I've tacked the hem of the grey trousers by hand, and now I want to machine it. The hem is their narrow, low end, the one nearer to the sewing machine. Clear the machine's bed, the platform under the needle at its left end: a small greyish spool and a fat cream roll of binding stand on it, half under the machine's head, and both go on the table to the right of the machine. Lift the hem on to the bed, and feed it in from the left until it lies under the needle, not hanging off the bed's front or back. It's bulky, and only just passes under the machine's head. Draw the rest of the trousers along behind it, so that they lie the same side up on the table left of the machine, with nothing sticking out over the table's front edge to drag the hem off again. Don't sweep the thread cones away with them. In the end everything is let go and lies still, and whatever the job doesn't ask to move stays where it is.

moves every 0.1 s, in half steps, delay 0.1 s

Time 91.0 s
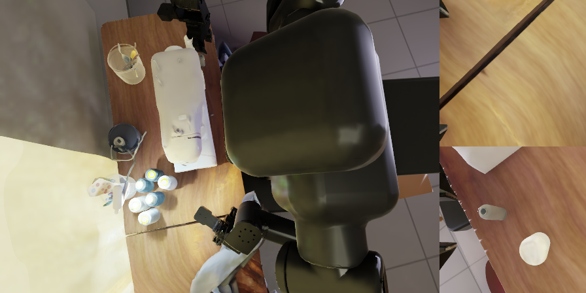C582 R490706378521597492534500594048e534599401 L507736209493600505554499584107e583658201

L490410502500504506500
L508420496499518514500
L524434493499528524500e602430498
L561452482499538532500e662360503
L581466471498544540500
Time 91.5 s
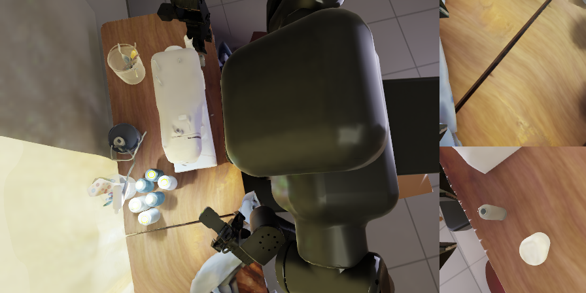C582 R490706378521597492534500594048e534599401 L507717209479597507567509574107e592647191

L596466460496546542500
L600466456494550542500e570272441
L606468456494554544500e525298433
L612472459494556544500e493340430
L612472461496558544500e475388435
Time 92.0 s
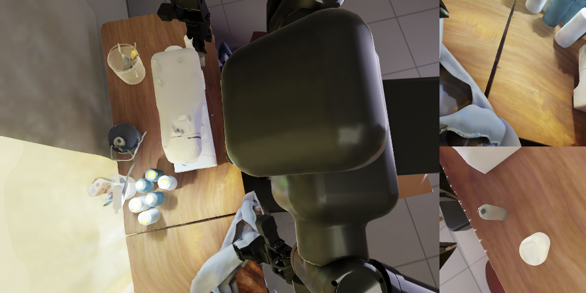C582 R490706378521597492534500594048e534599401 L524707203445581522580543542107e614603182

L610476460494556540500
L596492462492550538500
L581500467494546540500
L561520472496538540500
L545538480494530538500
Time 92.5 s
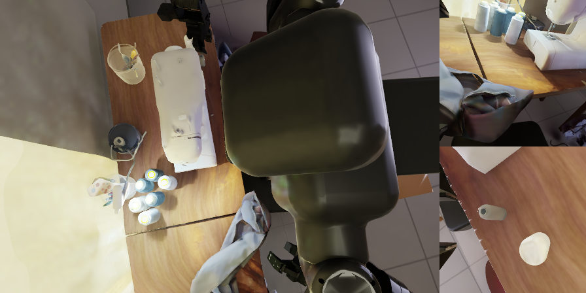C582 R490706378521597492534500594048e534599401 L547702196432555549564576503107e608593170

L530556489494524538500
L524568493496522538500
L516584497496520540500
L512594498496516540500
L506582500497512532500
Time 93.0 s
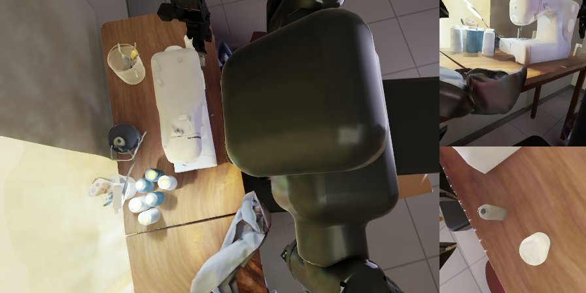C582 R490706378521597492534500594048e534599401 L555717194428531563530595488107e604615169

L502568500497510526500
L500538500497506514500
L496518500
L500504500
hold
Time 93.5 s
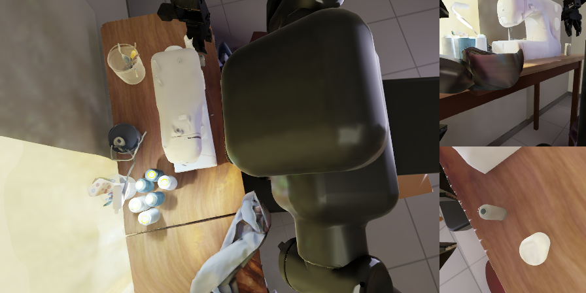C582 R490706378521597492534500594048e534599401 L555727194428521566515598486107e597633173

hold
hold
L490508510502502508468
L475512521501504518468
L463516526501504524475
L463516526503504524492
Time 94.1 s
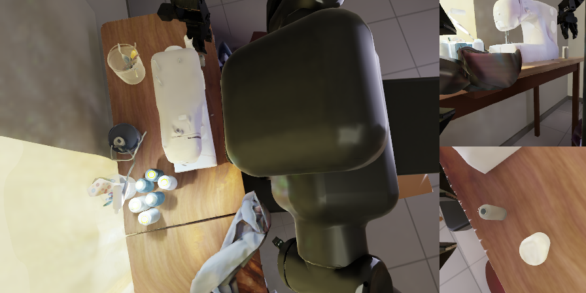C582 R490706378521597492534500594048e534599401 L552729197428514568506599486079e595637175

L465516525503502522500
L467514521501502520500
L482508511500502512500
L492504504
hold
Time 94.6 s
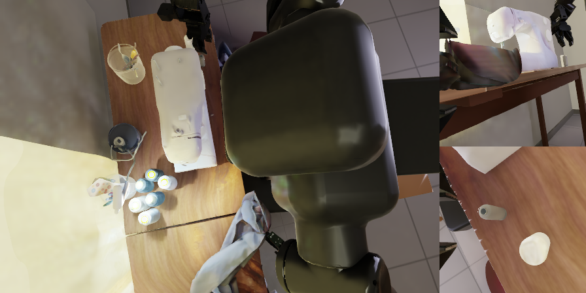C582 R490706378521597492534500594048e534599401 L546731201429502570490599487075e589647180

Le496498492
Le496498492
hold
hold
hold
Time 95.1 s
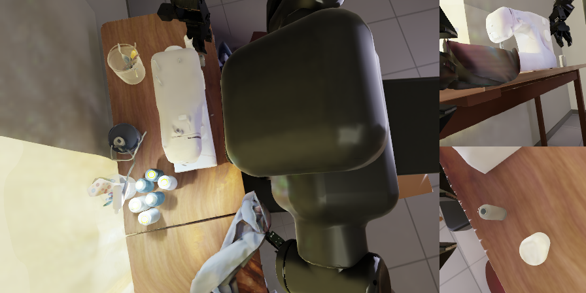C582 R490706378521597492534500594048e534599401 L546732202429502570490599487075e589647180

hold
hold
hold
hold
L500500498500500500460
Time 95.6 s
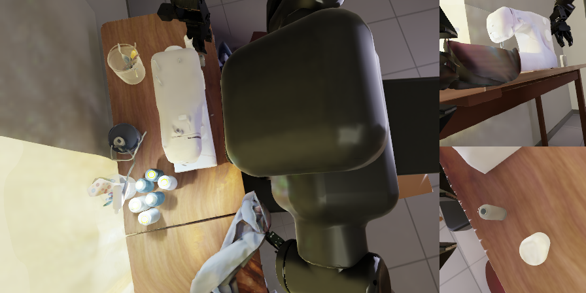C582 R490706378521597492534500594049e534599401 L546732202429502570490599487075e588647180

L500500500500500500460
L500500500500500500460
L500500500500500500460
L500500500500500500466
L500500500500500500480
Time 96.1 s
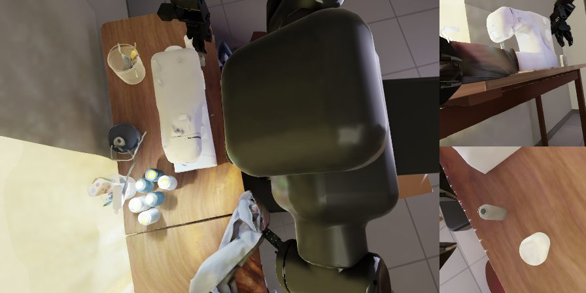C582 R490706378521597492534500594049e534599401 L546732201429502570490599487019e588647179

L500500500500500500483
L500500500500500500483
L500500500500500500484
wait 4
L498478500
L496456500502498500490
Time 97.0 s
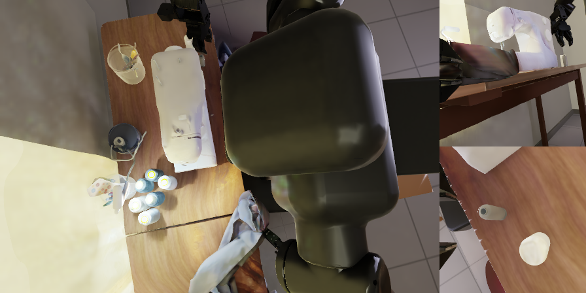C582 R490706378521597492534500594049e534599401 L546731201428502570490599487017e589645179

L498440498502496502490
L498438498
L494442500502496502490
L488446502502492502490
L474454505504488502490e517462485
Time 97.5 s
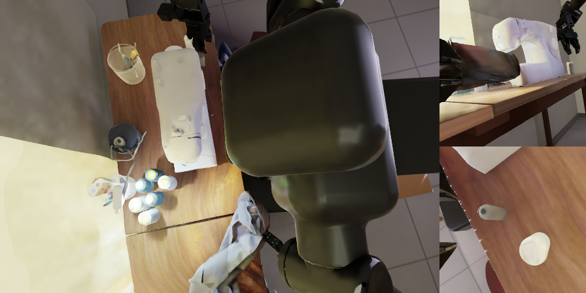C582 R490706378521597492534500594049e534599401 L544718201426501567490599487017e598634175

L462458508504486504490e512472489
L449468516504484506490
L443474518504480506490
L435478515504478508490
L433480513506478508490
